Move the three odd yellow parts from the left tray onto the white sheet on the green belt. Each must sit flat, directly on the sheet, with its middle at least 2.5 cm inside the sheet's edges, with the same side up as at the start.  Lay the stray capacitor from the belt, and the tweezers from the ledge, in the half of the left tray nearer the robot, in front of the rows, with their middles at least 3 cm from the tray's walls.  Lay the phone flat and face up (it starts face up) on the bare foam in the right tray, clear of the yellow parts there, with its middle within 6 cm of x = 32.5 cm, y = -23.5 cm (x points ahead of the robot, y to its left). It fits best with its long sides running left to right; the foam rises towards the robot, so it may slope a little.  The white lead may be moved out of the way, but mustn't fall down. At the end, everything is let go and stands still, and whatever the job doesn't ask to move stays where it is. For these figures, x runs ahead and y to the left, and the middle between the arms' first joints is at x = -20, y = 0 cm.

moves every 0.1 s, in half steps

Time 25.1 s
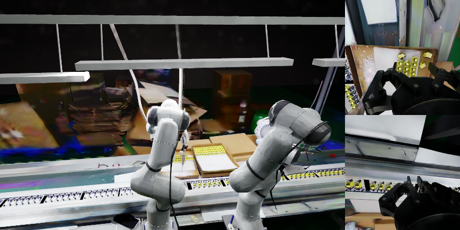C524 R664731494492599509404494474025e620586420 L482728577501600499488501599088e494606472

R547618434479476482500e556514623
R559626446482474476500e614548576
R556648453488472479500e666582539
R544664459492472486500e696606519
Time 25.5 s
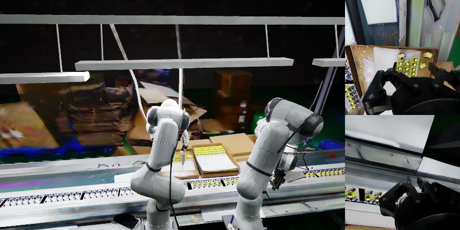C524 R668741489500600501406500467025e625587432 L482728577501600499488501599088e494606472

R529684465495474495500e717628512
R511684472496478501500e713632505
R504676476497480506500e695632504
R507642483497486506500e651612506
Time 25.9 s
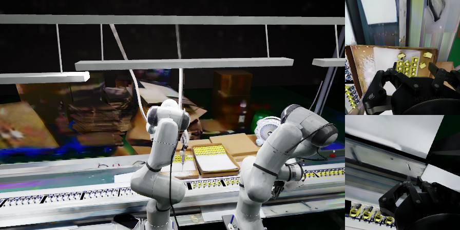C524 R667758484501600499409500459025e643596432 L482728577501600499488501599088e494606472

R521592498499492504500
R540540514502494498500
R556500517502494488500
R561482510501494484500
